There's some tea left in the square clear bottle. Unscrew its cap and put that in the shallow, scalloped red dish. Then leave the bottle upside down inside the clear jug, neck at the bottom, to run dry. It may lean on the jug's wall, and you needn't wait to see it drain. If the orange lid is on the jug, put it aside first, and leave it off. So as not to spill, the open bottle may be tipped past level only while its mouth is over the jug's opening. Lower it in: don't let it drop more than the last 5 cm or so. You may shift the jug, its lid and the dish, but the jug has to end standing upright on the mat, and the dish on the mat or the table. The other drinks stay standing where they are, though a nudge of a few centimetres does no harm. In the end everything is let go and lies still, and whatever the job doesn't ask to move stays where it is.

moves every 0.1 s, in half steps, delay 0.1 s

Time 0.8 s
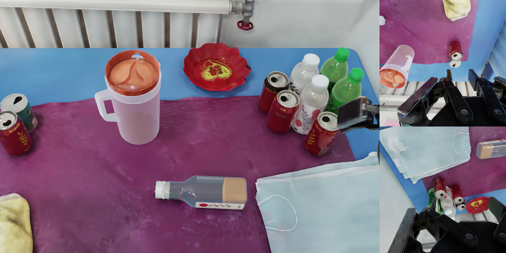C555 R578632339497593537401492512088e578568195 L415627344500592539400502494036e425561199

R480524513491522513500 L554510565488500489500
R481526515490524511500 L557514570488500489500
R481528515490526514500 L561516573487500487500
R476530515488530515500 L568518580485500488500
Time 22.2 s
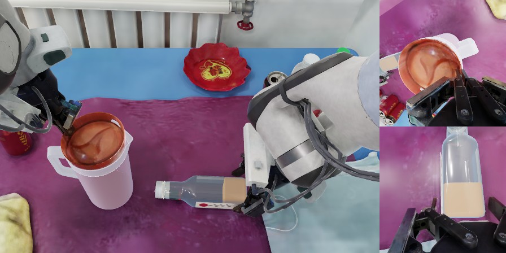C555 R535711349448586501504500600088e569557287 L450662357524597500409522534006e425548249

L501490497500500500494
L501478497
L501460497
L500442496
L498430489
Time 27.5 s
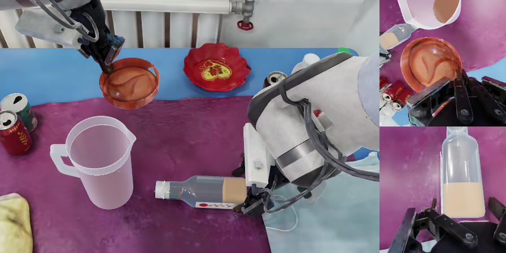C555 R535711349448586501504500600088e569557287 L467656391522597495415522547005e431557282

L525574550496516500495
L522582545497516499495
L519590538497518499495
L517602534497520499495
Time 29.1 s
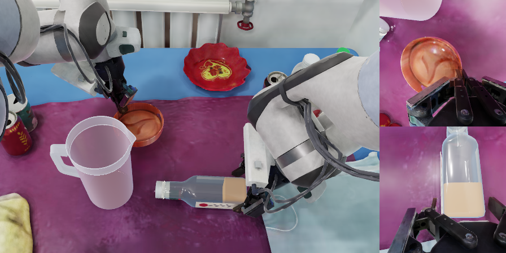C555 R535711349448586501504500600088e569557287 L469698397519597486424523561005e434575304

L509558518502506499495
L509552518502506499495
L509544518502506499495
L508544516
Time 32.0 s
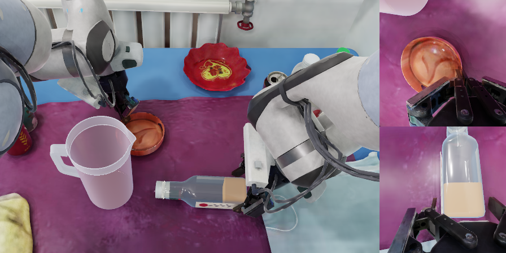C555 R535711349448586501504500600088e569557287 L470709399519597486426523563005e435582309

L502506503
hold
hold
hold
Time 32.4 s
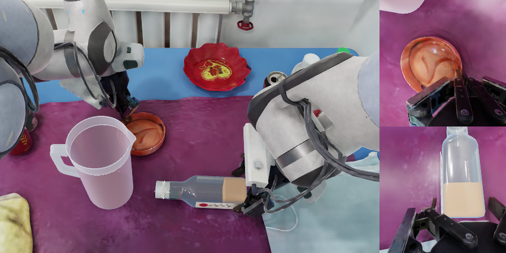C555 R535711349448586501504500600088e569557287 L471710400519597486426523563005e435583310

R501500497502500499460 L500502500500500500540
R500500496502500499460 L500502500500500500540
R500500496502500499460 L500502500500500500540
R500500496500500500460 L500502500500500500540
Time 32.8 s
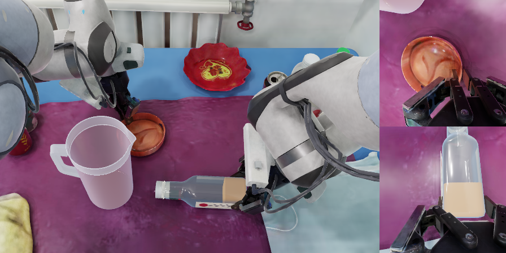C555 R535711349448586501503500600065e569557287 L471710399519597486426523563023e435583310

R500500496500500500460 L500500500500500500540
R500500496500500500460 L500498500500500500540
R500474496501500502460 L497470502500500500534
R499448498 L492444503500500500522
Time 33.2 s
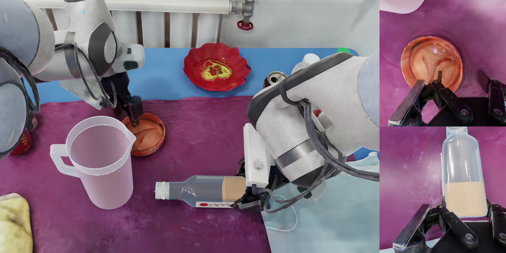C555 R535711349448586501503500600060e570557286 L471710400519597486426523564071e435583310

R497436502506502513490 L497418492502502499510
R493426504508504523490 L503398475502506496500
R492424505509506530490 L506390461502508496500
R493428507513506535490 L514392444506514491500
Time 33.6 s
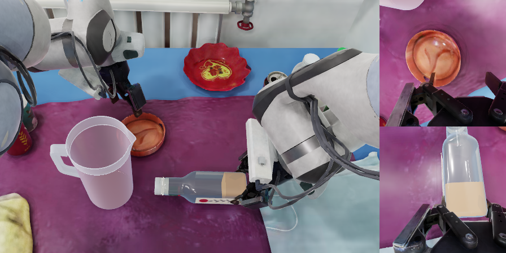C555 R534707350444583502503499600060e571556285 L472701402519597488428522565087e435579308

R494434506513506535490 L521396432509518487500
R493438507514506536490 L524402423511520484500
R493450504510506527490 L516428433507514486500
R492450505510508527490 L513432432509514485500
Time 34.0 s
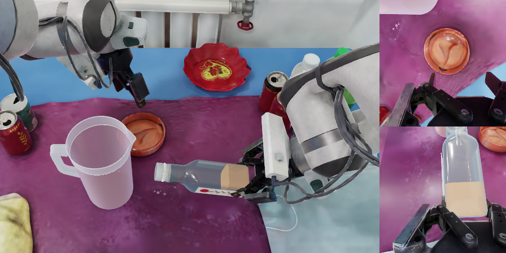C555 R534701352432573506504496600060e573555283 L476687398522597492436521574087e434571300

R488450510511508528490 L516430433511516484500
R484446512513508532490 L524422430513520480500
R490456511512506526490 L515438438509514485500
R491458513510506527490 L516434435512514485500
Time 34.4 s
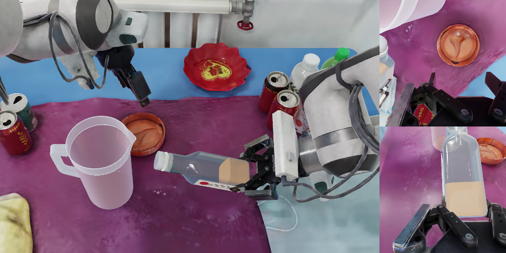C555 R533696354423563510506492600060e575555284 L480678393529596495445521581087e433564292

R491458515509506530490 L517430434514514484500
R487458520512508533490 L524422430514518481500
R490470518509508525490 L513440439510512486500
R491472523510508527490 L514436436511514488500
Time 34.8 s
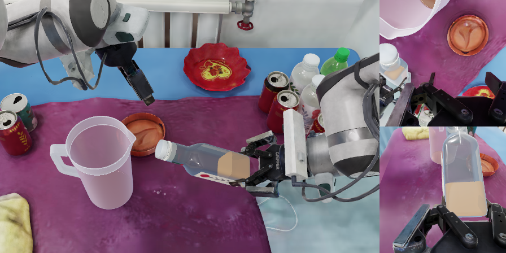C555 R532692355416553513508489599060e577556284 L485668387535594498455519587087e432559284

R487470525509506530490 L517434434512516485500
R488466529510506534490 L523424428515520483500
R493474526507506526490 L512442438510514486500
R494474528508508528490 L510438434510514486500
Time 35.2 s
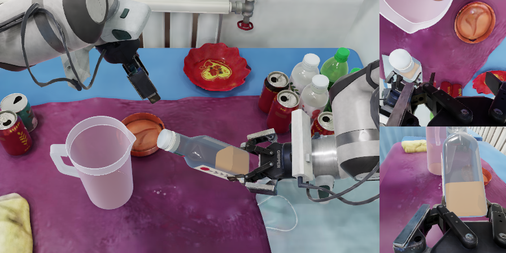C555 R530689356410541515511487599060e579557287 L489659382541591501465515592087e431554276

R490470528509508530490 L513434432512516485500
R486464530510508534490 L520426428513520482500
R490472525507508526490 L512444438509514487500
R491474527508508528490 L511442436508512490500
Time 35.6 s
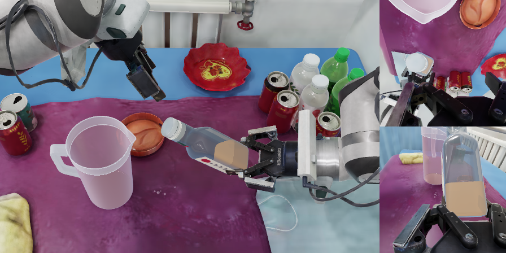C555 R529686359406529518514485598060e582560292 L494650377548588503475511596087e431551268

R491472527508508528490 L513446439508510490500
R490470525508506528490 L516446440507510488500
R493472526507506526490 L513450442505508490500
R493476523506506520490 L507462448503506493500
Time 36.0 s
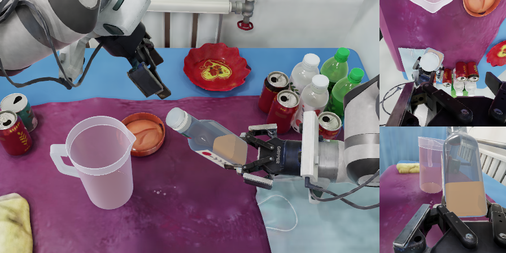C555 R528683361404518520517483597060e583563296 L497642372552585504482507598087e431550261

R489466531508508523490 L514458451501504494500
R483454537509508530490 L523450450
R484458531507506526490 L519460455
R489472524505506518490 L512470464
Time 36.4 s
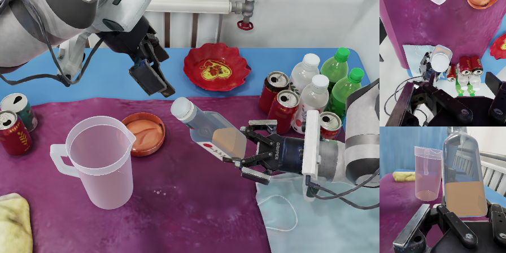C555 R527680364403508522520482596060e585566300 L500636369553585504486505599087e431549256

R494482516503506512490 L505484471497496495500
R493482512503504508490 L502492473495494496500
R494480509503504508490 L500496474495494496500
R492478510503504508490 L500496474495496496500
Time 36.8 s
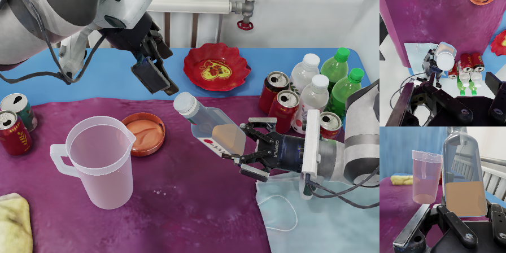C555 R527680366403504522521482596060e586568302 L501633368553584504486504599087e431549254

R493480507502504506490 L500496474495496496500
R493480507500504507490 L500496474495496496500
R493480507500504507490 L500496474496496498500
R493480507500504507490 L498496475496496498500
R493480507500504507490 L498496478496496498500
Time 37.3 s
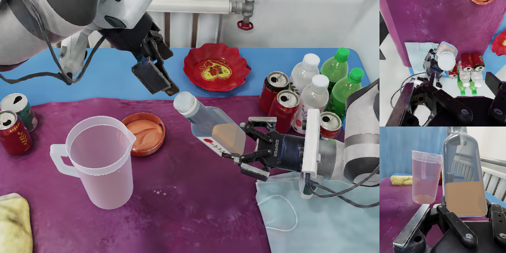C555 R527680366403504522521481596060e586568302 L501633367554584504486504599087e431549254

R493480507500504507490 L498496478496496498500
R494484506502504506490 L499498479496496498500
R497488502 L497498481
R500494500 L497498481
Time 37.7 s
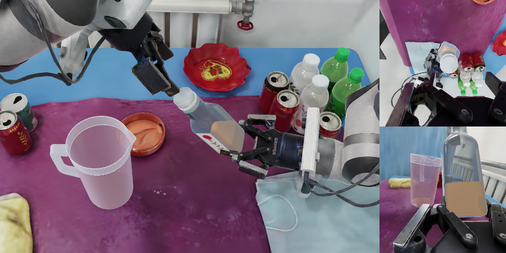C555 R526678367403502523522481596060e586568302 L501633367554584503486505599087e431549254

R499496498 L497498481
L497498481
L496498483
L495496489
